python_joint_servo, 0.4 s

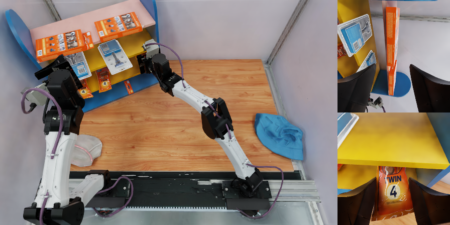R joints 40 144 131 8 9 1, 566 148 227, 85 53 -9, 53 -85 -1, 65. L joints 0 56 72 -25 -37 -95, 323 380 443, 78 61 -13, 12 6 99, 69. Camera -159 2 961, 50 3 -86, 1 -100 -3
right.servo_j([0.702, 2.518, 2.284, 0.147, 0.157, 0.020])
right.gripper.move(0.065)
left.servo_j([0.000, 0.977, 1.260, -0.442, -0.654, -1.662])
left.gripper.move(0.069)

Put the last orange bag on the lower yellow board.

right.servo_j([0.690, 2.653, 2.362, 0.109, 0.126, 0.016])
right.gripper.move(0.024)
left.gripper.move(0.070)
